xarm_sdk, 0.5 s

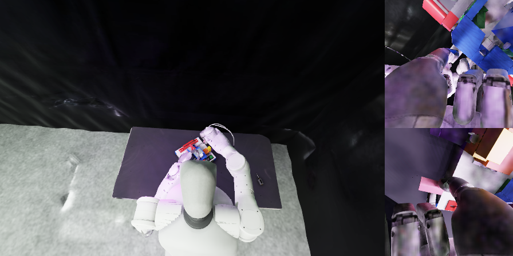R 595 -44 57, -11 -14 -98, -95 -27 15, 13, tips -35 -86 194, -35 -110 197, -18 -75 99, 1 -78 91, 19 -87 80. L 437 -1 130, 36 -80 -49, 92 39 3, 10, tips -39 87 192, -38 104 193, -17 75 101, 3 76 93, 21 82 84. Camera -86 36 1324, 53 2 -85, 8 -100 2
right.set_servo_cartesian([595.4, -43.9, 57.0, 171.5, -6.2, -73.2])
right.set_gripper_position(118)
right.move_thumb(-34.8, -85.9, 194.3)
right.move_index(-35.3, -109.8, 196.9)
right.move_middle(-17.6, -74.7, 98.9)
right.move_ring(1.1, -78.3, 90.5)
right.move_little(19.3, -86.8, 80.1)
left.set_servo_cartesian([436.8, -0.8, 130.1, 176.5, 60.6, 110.1])
left.set_gripper_position(86)
left.move_thumb(-38.6, 87.1, 191.7)
left.move_index(-38.3, 103.6, 192.7)
left.move_middle(-16.6, 74.8, 100.8)
left.move_ring(2.8, 75.5, 92.7)
left.move_little(20.6, 82.5, 84.1)

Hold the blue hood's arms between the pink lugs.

right.set_servo_cartesian([591.6, -39.5, 56.1, 170.8, -5.1, -72.8])
right.set_gripper_position(85)
right.move_thumb(-35.2, -85.2, 194.7)
right.move_index(-35.3, -109.6, 196.9)
left.set_servo_cartesian([450.6, 0.2, 136.7, 174.1, 61.1, 109.4])
left.set_gripper_position(84)
left.move_thumb(-38.6, 87.0, 191.8)
